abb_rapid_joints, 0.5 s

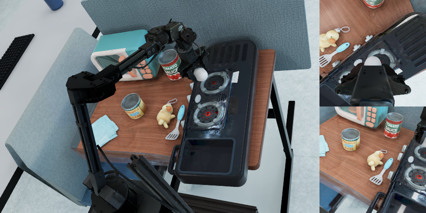R joints -18 27 -12 0 73 -77, 385 -123 111, 1 -1 -100, 86 -51 2, 38. Camera -172 -512 743, 48 52 -71, 34 -85 -40
MoveAbsJ [-17.6,26.8,-11.9,0.4,73.0,-77.4], vmax, fine, tool0;
g_MoveTo 37.6;

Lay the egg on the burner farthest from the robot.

MoveAbsJ [-20.3,35.0,-16.5,1.2,70.0,-84.5], vmax, fine, tool0;
g_MoveTo 30.9;
